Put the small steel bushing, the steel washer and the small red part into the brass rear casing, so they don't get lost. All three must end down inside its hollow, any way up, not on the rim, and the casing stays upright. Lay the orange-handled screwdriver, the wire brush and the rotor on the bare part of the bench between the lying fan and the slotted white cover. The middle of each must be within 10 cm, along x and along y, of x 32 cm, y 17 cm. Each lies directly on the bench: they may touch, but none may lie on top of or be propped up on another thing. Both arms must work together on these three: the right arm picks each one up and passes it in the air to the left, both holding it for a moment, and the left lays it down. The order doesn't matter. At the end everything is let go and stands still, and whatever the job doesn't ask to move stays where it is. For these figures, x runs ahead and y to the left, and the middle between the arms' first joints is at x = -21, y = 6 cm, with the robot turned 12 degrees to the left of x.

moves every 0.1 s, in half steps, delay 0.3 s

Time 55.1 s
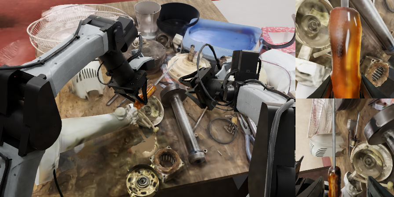C548 R523630378438547562544587478048 L490637368541591493576461449030

R541568492452536494500 L436448517521504506490
R540578494448538493495 L431460521521504508490
R539584492443540492495 L429472519520504511490
R541588498441544491500 L423488521518504511490
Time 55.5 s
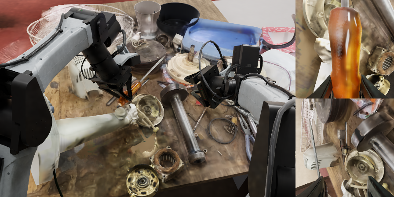C548 R528631380448556564542583463048 L479635370538592493578464449030

R537592497438546489500 L420500526519502513490
R536594493436548490500 L426506531519502513490
R535594492436550488500 L435506534521504515490
R536594487436550488500 L443504538523504514490
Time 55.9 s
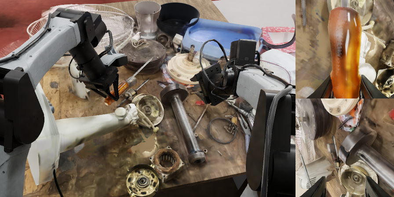C548 R532636384459566563537575445043 L469637371534594493580467449030

R535594485436550488500 L443510538521504515490
R536594481433550487495 L444512538519502515490
R535594479433550487495 L444514538517502516490
R534592473433550485500 L446518537515502516490
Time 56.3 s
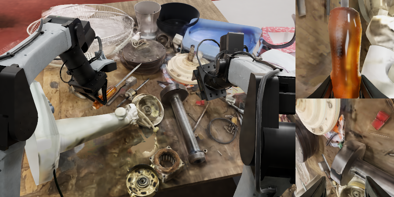C548 R535642390472578555527562426043 L460644373529595494582472449030

R532590467433550485500 L448524535513502517490
R530588462430550483500 L453530531512502517490
R530584455430548483500 L456536528510500518490
R531580449430548482500 L466534525510502514490
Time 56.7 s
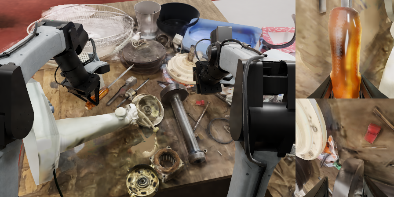C548 R537649397483588544512546412039 L453647376524597497583478449030

R530576441430546482500 L472530525512502511490
R525564432437536484500 L476518526511502507490
R523560424441532484495 L481514527511500507490
R523554422443528484495 L484514524510500505490
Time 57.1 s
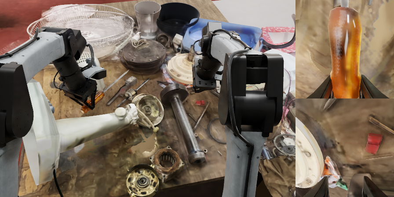C548 R539655403492595530495530405039 L449654377519598497584482449030

R520550429447524485500 L485512521510500505490
R519552432452518485500 L485512519510500505490
R518552428456512486500 L485512519510500505490
R518548428461508487500 L485510519510500505490
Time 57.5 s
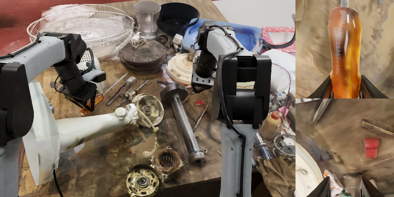C548 R540658404497598520482519403034 L448657378518598498584483448030

R518542434464506486500 L485506519510500505490
R516540437465506488500 L485504521510500505490
R516540437465506488500 L485500521510500505490
R516540437467504487500 L485498519508500506490
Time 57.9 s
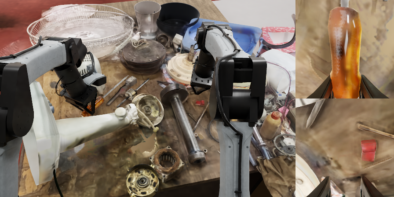C548 R541660404498599515478514403034 L448660378518598498584483448030

R516540437467504487500 L485496519508500506490
R514536442469504488500 L486496517508500506490
R509530447472502492500 L486496517508500506490
R504522457478500496500 L486496517508500506490
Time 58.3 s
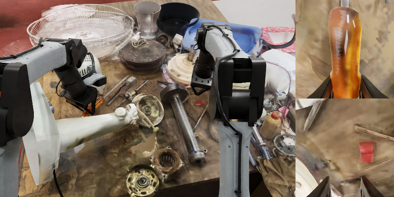C548 R541661403499599513477512403034 L448661378518598499584484448030

R499514469484500501500 L488496514506502505490
R498506480490500501500 L491494511
R499496490 L494494508
R498490499 L500494508
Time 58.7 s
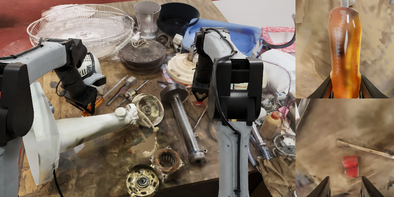C548 R543665398504600503476503403034 L447661379517599500584486448030

R499490502 L502494508
R499490504 L502494506
R500492506 L503496503
R500492506
